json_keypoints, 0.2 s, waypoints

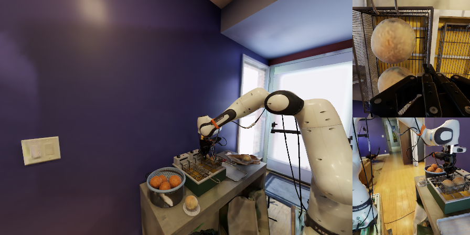R 604 -74 196, -3 -9 -100, 13 99 -9, 4. Camera 135 714 637, 70 -70 -12, -71 -71 -1
{"arm": {"points": [606.8, -63.3, 315.1, 602.1, -85.3, 196.7, 605.2, -62.0, 194.6]}}

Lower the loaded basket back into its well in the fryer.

{"arm": {"points": [620.3, -66.5, 313.9, 616.1, -91.5, 196.2, 619.1, -71.8, 193.6]}}
